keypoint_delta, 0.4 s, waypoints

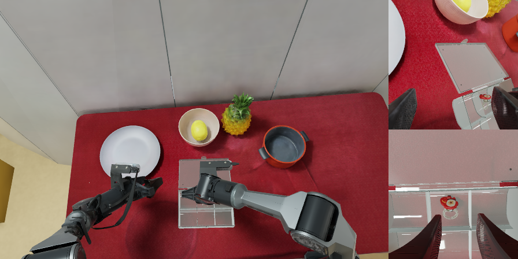R 26 944 241, 2 98 18, 100 -2 1, 33. L -156 894 275, 59 59 54, 79 -57 -24, 71. Camera 1024, -2 89 45, 100 2 0

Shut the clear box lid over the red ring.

R566485429502487546493488545 L500500500504497499497502501
